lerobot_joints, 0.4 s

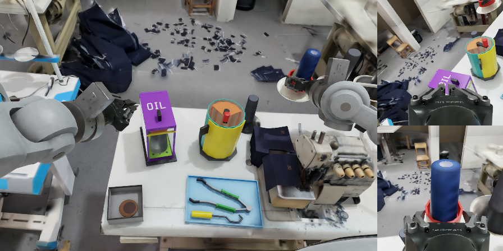R joints -19 45 -30 104 91 -21 65, 657 -240 276, 83 -14 -53, -17 -99 0, 78. L joints -98 -29 167 -123 -71 -4 -3, 500 261 326, 72 -41 -57, -68 -61 -41, 7. Camera 10 200 854, 62 -10 -78, -6 -99 8
{"right_j1.pos": -18.7, "right_j2.pos": 44.7, "right_j3.pos": -30.0, "right_j4.pos": 104.3, "right_j5.pos": 90.9, "right_j6.pos": -20.9, "right_j7.pos": 64.8, "right_grip.pos": 77, "left_j1.pos": -98.4, "left_j2.pos": -29.0, "left_j3.pos": 166.5, "left_j4.pos": -122.8, "left_j5.pos": -70.7, "left_j6.pos": -3.5, "left_j7.pos": -3.4, "left_grip.pos": 7}

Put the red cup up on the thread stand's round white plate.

{"right_j1.pos": -20.0, "right_j2.pos": 45.0, "right_j3.pos": -31.1, "right_j4.pos": 103.0, "right_j5.pos": 89.4, "right_j6.pos": -19.6, "right_j7.pos": 63.5, "right_grip.pos": 37, "left_j1.pos": -98.4, "left_j2.pos": -29.0, "left_j3.pos": 166.5, "left_j4.pos": -122.9, "left_j5.pos": -70.8, "left_j6.pos": -3.5, "left_j7.pos": -3.4, "left_grip.pos": 79}
